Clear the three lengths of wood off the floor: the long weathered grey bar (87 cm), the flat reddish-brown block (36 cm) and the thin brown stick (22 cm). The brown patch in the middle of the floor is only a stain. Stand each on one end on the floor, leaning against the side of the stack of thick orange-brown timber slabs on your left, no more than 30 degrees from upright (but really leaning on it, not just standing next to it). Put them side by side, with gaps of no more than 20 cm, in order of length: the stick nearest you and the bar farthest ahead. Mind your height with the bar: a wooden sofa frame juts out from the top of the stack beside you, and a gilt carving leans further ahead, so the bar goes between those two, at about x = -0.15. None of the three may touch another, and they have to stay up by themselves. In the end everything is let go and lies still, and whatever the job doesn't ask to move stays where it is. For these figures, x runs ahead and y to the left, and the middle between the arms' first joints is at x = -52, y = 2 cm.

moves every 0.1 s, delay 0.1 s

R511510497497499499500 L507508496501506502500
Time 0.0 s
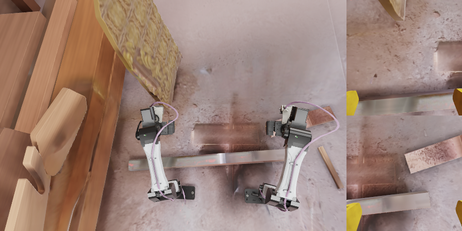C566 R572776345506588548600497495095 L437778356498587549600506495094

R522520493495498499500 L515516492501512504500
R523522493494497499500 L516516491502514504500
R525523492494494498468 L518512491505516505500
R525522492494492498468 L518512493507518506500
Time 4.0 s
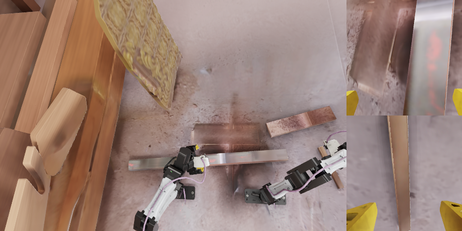C566 R642835313519598508594479526063 L479832327551572547517546413094

R497508495498499503500 L507498497502505497500
R495507496498499504500 L507496498501504497500
R495507496498499504500 L506496498501503497500
R494507495498499504500 L506497498501503497500
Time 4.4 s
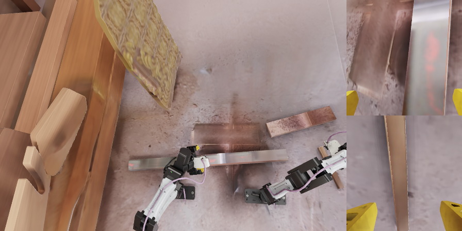C566 R643836313520598508594479526063 L479832326552571547515546413094

R494507496498499504500 L506497498501503497500
R495506496498499503500 L505498498501503498500
R496504497 L503499499
R496503497
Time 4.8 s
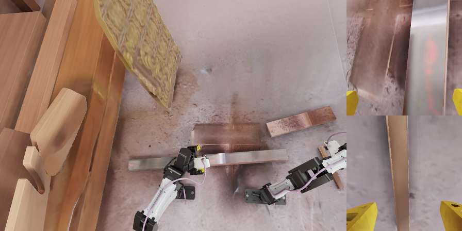C566 R642837312518598507594480527063 L481832326554570546514547413094

R497501498
R498501499
hold
hold
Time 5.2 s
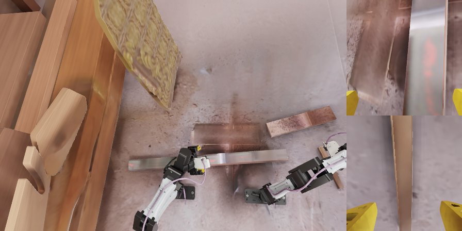C566 R642838312517598506594482527063 L481832326555570546513547413094

hold
L500509500493500504500
L501518501487501507500
L503525501482501510500
L505521503482502509500
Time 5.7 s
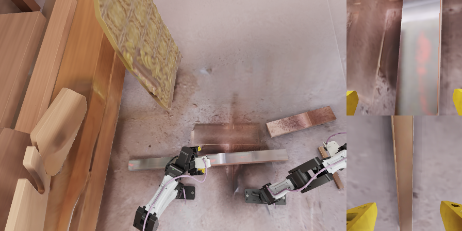C566 R641838312517598506594482527063 L480839325549580535510535407094

R502511501499501504500 L507516504485502508500
R504522501498501507500 L508515505486502507500
R505531502497501509500 L508515503487502507500
R507529502497501508500 L507514503488502507500
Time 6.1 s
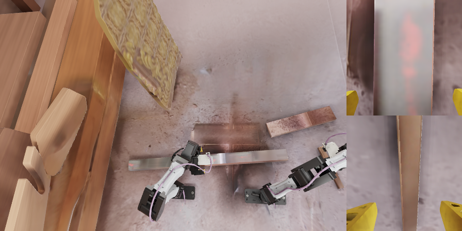C566 R641844311511599503595489528063 L481846324541589519506518402094

R508521503498501505500 L507514503489502506500
R508516503499501504500 L506515502489502506500
R507508503500501502490 L505510501492501505500
R507503503500501500490 L504505501494501503500
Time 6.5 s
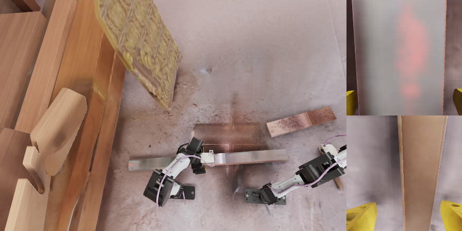C566 R641853311502600499596498528061 L482852324534594507503506400094

R505500502501501500485 L503499501497501501486
R504500502501501500490 L502498501498500501486
R503500502501501500494 L501498500498500501492
R502499502 L501498500
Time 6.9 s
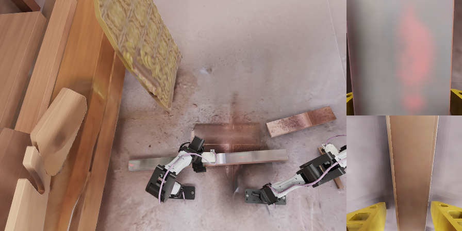C566 R642853311502600499596498528044 L483853325533594504502504400081

R502500502 L501498500
R502500502 L500498499
R502499502501501500492 L499499497499500500492
R502499502501501500492 L498499496499500500492
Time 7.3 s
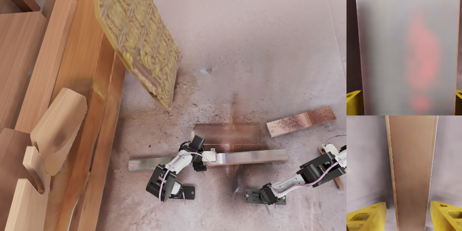C566 R642853311502600499596498528042 L484853326533594505502504400079

R501499501501501500460 L499500497499500500460
R500498501501500500464 L499500498500500500460
R500498501500500500478 L500499499500500500460
R500498501500500500478 L499499499500500500460
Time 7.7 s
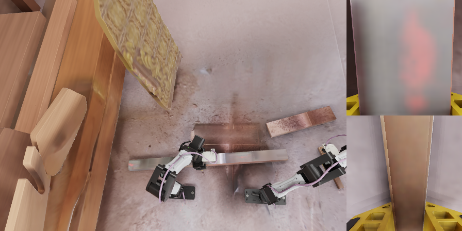C566 R642853312502600500596498527024 L483853325533594503502503400058

R500498501500500500478 L499499500500500500460
R500491501 L499492500
R501484501 L500485500
R501469501 L500470500
